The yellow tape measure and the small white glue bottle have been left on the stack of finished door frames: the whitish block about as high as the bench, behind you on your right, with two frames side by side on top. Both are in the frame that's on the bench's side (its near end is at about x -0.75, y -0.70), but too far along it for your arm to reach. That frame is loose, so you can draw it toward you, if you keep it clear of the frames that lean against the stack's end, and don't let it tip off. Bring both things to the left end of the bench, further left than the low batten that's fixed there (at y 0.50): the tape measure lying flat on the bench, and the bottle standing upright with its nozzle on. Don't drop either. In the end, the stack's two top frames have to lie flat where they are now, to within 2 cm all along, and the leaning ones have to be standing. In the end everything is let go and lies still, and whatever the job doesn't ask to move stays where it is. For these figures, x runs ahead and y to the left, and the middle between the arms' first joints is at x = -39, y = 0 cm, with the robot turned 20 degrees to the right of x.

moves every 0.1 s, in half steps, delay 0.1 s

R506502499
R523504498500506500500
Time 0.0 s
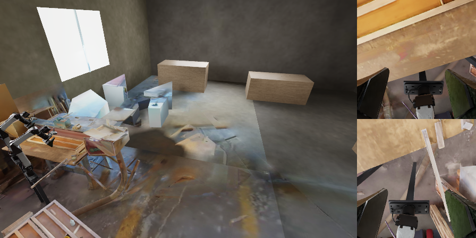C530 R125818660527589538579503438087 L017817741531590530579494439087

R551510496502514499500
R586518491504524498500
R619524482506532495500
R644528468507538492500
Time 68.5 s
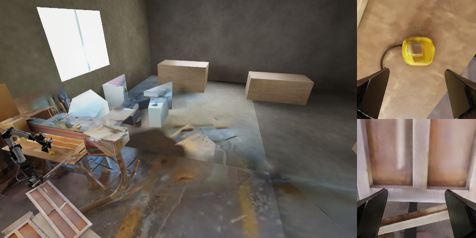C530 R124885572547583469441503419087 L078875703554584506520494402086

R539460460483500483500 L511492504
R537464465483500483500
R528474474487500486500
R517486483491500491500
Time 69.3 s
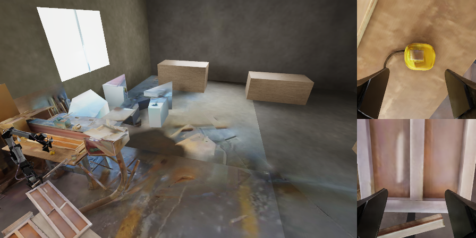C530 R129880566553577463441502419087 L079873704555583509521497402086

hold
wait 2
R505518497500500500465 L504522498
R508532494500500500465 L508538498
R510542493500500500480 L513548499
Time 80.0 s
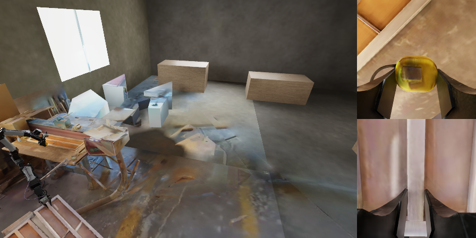C530 R194882508555576464444502417024 L050869727549583527552498414058

R484534479504494505490 L442494518496486502490
R482542480505494506490 L443494516496488502490
R483548482505494506490 L436498519496484502490
R482552480505494506490 L418500527496478502490
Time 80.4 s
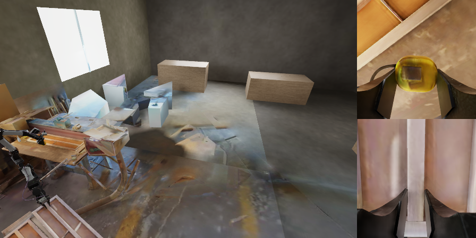C530 R193881506556575465445502417024 L041869733545583534562498422058

R483556482505494506490 L413498527496476500490
R483560482505494506490 L416496524496476500490
R483562483505494506490 L423498519496478500490
R484564485505494506490 L424500516496478500490
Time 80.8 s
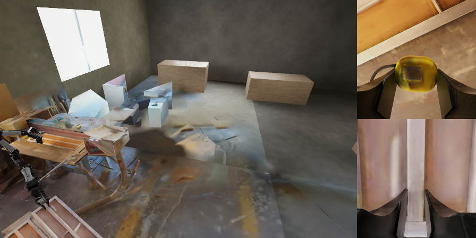C530 R192881505556575465446502416024 L026868741538582542576499435058

R484566485505494506490 L423500514494478501490
R485568487506494508490 L428500512493478499490
R486570489506496508490 L428498512495478498490
R487570491506496508490 L425498511495476498490
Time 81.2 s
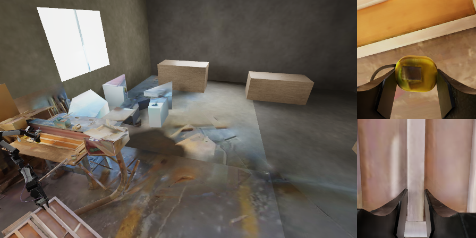C530 R192882503557574465446502416024 L014869747530583547586498448058

R489570494506496508490 L430498506495478498490
R487570495506496508490 L429498504496478497490
R487574495506496508490 L427498505496478497490
R487574495506496508490 L433498503496480497490
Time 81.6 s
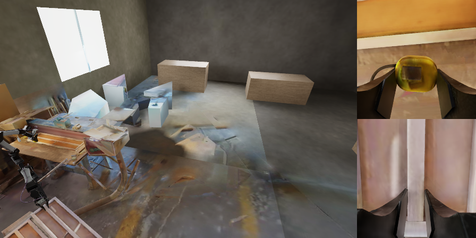C530 R192883503557574465446502416024 L000869751521583552593498464058

R487574495506496508490 L431498504496478497490
R487574495506496508490 L431498504496478497490
R487574495506496508490 L433498503496478497490
R486570498506496508490 L431498504496478497490
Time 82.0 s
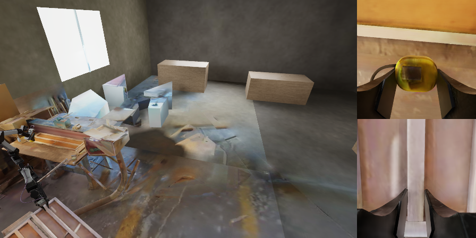C530 R192885502558574465447502415024 L000869753512583555598499481058

R485556505507498510490 L429498504496478497490
R484538512509498509490 L430498506498478496490
R484524514509500509490 L429494509500478496490
R484516514506500508490 L426488512503478496490
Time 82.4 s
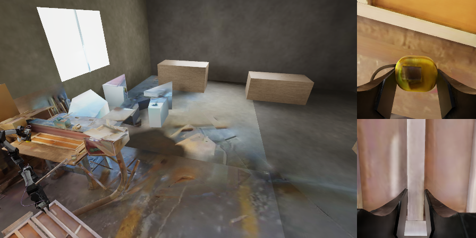C530 R192890501558574466447502415024 L000871752503584554600498498058

R487514515506500508490 L424484516503478496490
R487514515506500508490 L420478518506478499490
R486512513506500508490 L418476518508480498490
R485510511506500508490 L416478515508480498490
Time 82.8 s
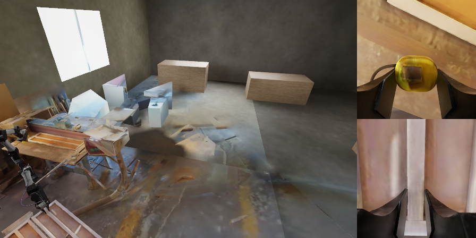C530 R192890501558574466447501415024 L000872751494585552599498515058

R485510511506500508490 L414478514508480498490
R489508510505500506490 L412478515509480500490
R495504504 L412478515509482500490
R497502504 L440478519509490500490
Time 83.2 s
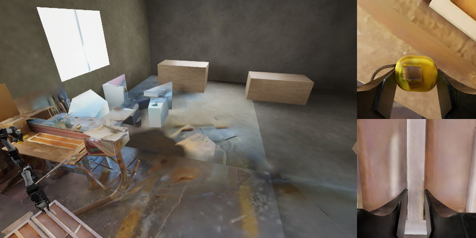C530 R191891502556576467448501415024 L000872749486585550595498530058

L440478517509492500490
L432478516509490500490
L411480513507484501490
L433480513508490503490
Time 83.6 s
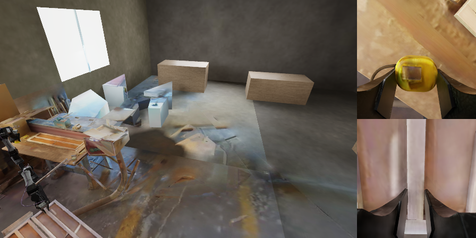C530 R190891502555577468448501415024 L000872749482585549592497540058

L434480515508492503490
L428480512508492503490
L417482512507490501490
L418490509507492501490
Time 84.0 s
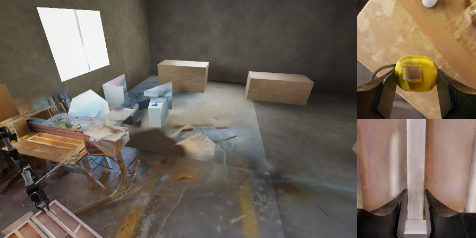C530 R190891502555577468448501415024 L000872748477585547588497548058

L424496513507494501490
L433512513507498501490
L439524515508500503490
L459516517508504503490
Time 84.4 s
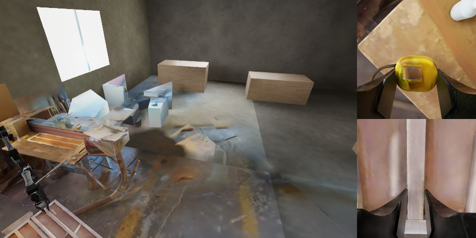C530 R190891502555577468448501415024 L000876747475586545585497553058

L472518520508506503490
L479520521508506503490
L482528517508506503490
L489526510506504499490
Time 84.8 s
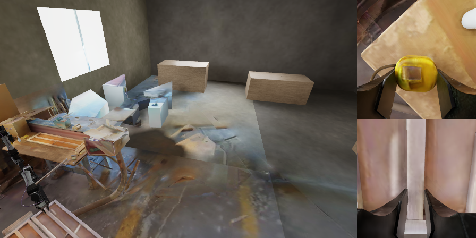C530 R190891502555577468448501415024 L000879748473584547585498553058

L496528506504504498490
L498524505504506498490
L499524507504506498490
L501524506503506496490
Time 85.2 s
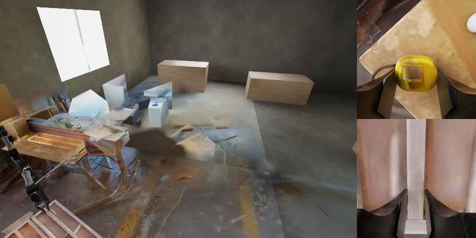C530 R190891502555577468448501415024 L000883748472584547585498553058

L501524506503504496490
L501524506504504498490
L502526504503504496490
L502520504503504496490
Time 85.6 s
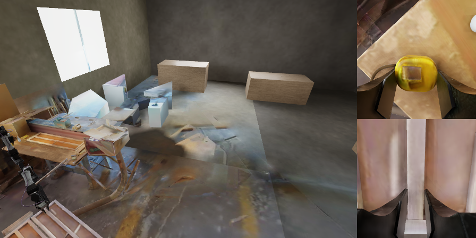C530 R190891502555577468448501415024 L000885748472584547585498553058

L500514504503504496490
L502508504503504496490
L502508504503504496490
L504508503503504496490
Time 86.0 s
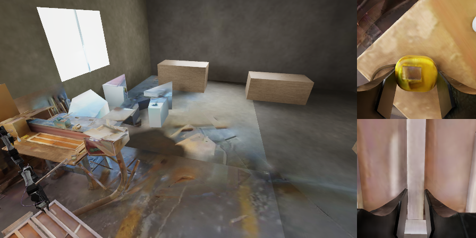C530 R190891502555577468448501415024 L000886749472584547585499553058

L504510503503504496490
L504508503
L503506501
hold
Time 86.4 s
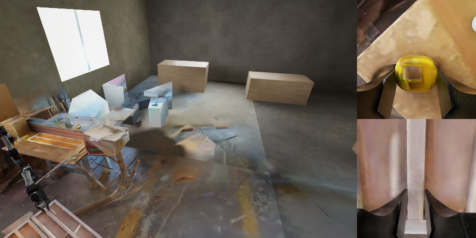C530 R190891502555577468448501415024 L000887749474583548585497552058

hold
hold
hold
hold
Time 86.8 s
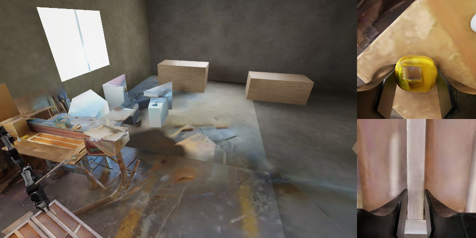C530 R190891502555577468448501415024 L000887749474583549586496551058

R497472504501500497540 L500500500500500500530
R494442507501500497540 L500500500500500500530
R494432505500500500540 L502500499500500500524
R493400503497502499525 L503502496
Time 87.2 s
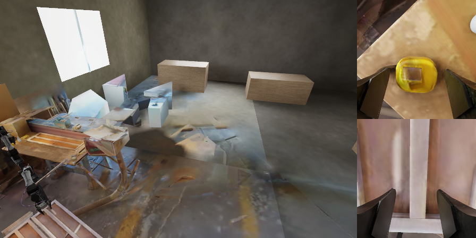C530 R189891504554579471449504414068 L000887750474583550586497551086

R494378501494502496519 L503502496
R489396505495502498507 L503502496
R486426509 L503474496
R487440506 L503452496
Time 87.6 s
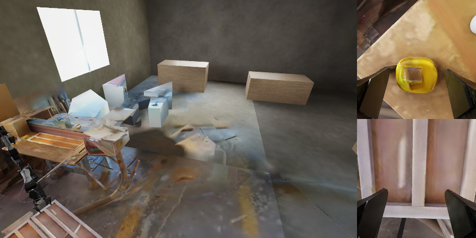C530 R189882504555578471449504414087 L000887750474583550586497551086

R491440500495502498500 L503434496
R496438495492502497500 L498432501
R497434495491502495500 L495426504
R499440494491502495500 L498434501
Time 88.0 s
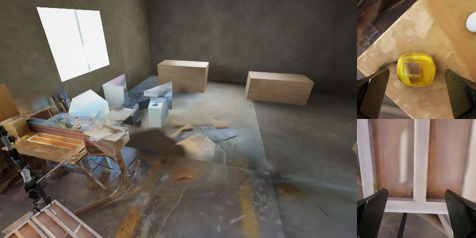C530 R189881505554579471449504414087 L000882749475584549586496551086

R497448495491502495500 L502438499
R499448494491502495500 L500438500
R499454494491502495500 L500440500
R499476494 L500442500
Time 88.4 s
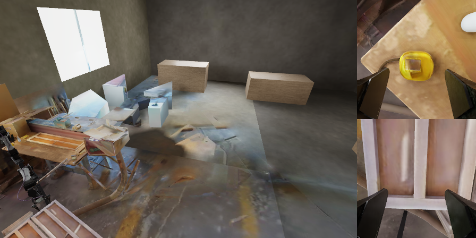C530 R189874505556577469449503414087 L000878749475584548586496551086

R498506496 L500444500
R498524496 L500444500
R498526496 L499444503
R502518495 L498450501
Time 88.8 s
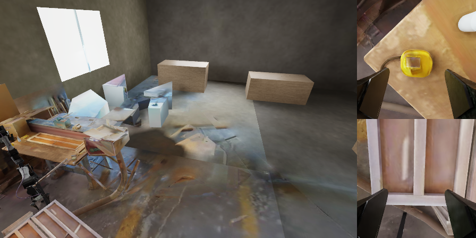C530 R188872505556577468448502414087 L000875749476584548586496551086

R503516496 L498456501
R503514496 L500460500
R501514497 L498460501
R502516499 L499460503
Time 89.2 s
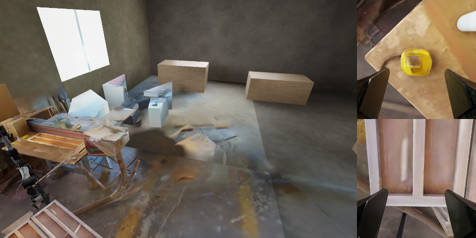C530 R189872504556576468448502414087 L000874749476585548586496551086

R501516502 L497464504
R501516502 L498478501
R498516501 L500494500
R498516501 L502504499
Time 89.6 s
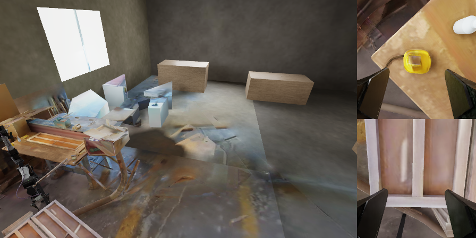C530 R189872504556576467448502414087 L000869749474583549586497551086

R498516501 L500504500
R499514503
R499512503
R499506503 L498504501
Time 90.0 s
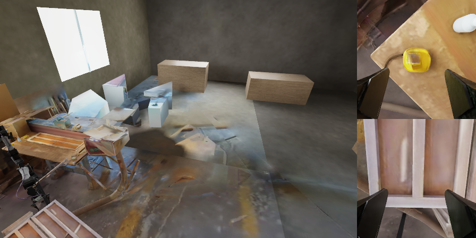C530 R189874504556577468448502414087 L000869749474583549586496551086

hold
L498504501
L498504501
L498504501
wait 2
R502496499
R499496498
R499496498
R502496499
R503496501
R502496499
R499496498
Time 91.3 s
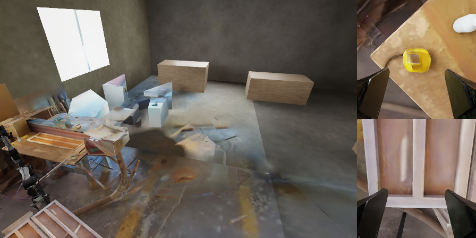C530 R188874504555577468448502414087 L000869749474583549586496551086

R499496498
R502496499
R502496499
R502496499
hold
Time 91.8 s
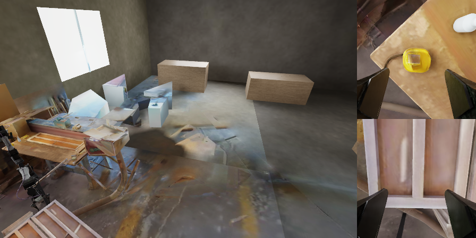C530 R189874504556576468448502414087 L000870749474583549586496551086

R499504503
R497504504
R497504504
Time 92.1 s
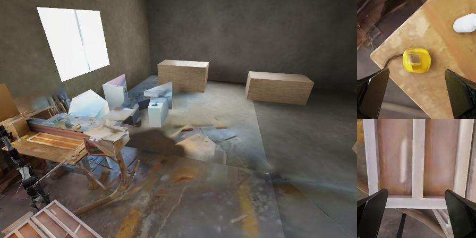C530 R189874504556576468448502414087 L000870749474583549586496551086

done
